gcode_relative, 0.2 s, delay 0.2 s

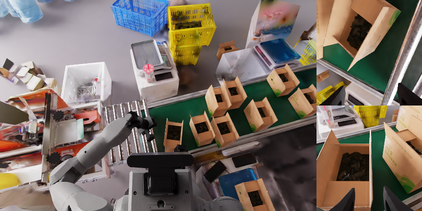R 380 -126 213, 90 -13 -42, -14 -99 0, 35. L 481 42 271, 12 -49 -86, -38 78 -50, 62. Camera 23 3 1418, 47 0 -88, -1 -100 -1

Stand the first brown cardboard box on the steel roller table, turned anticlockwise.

T2 G91 G1 X3.1 Y-16.7 Z-6.3 A7.4 B-0.4 C-9.9 S54.1
